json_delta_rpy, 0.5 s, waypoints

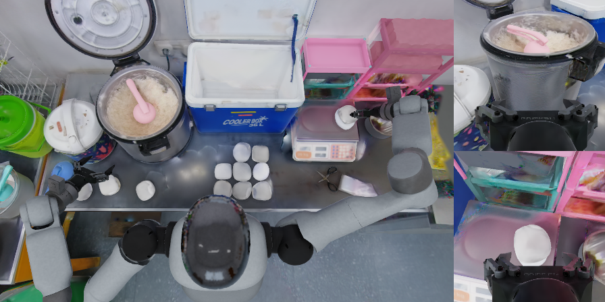R 553 -625 241, 42 8 -90, 17 -99 0, 89. L 303 472 286, 77 -29 -57, -37 -93 -2, 102. Camera -12 -14 1308, 33 -1 -94, 1 -100 1

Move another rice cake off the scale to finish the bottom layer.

{"right": {"position": {"x": 9.4, "y": 2.5, "z": -21.8}, "rotation": {"roll": -0.1, "pitch": 0.1, "yaw": 13.3}, "grip": 1.00}}
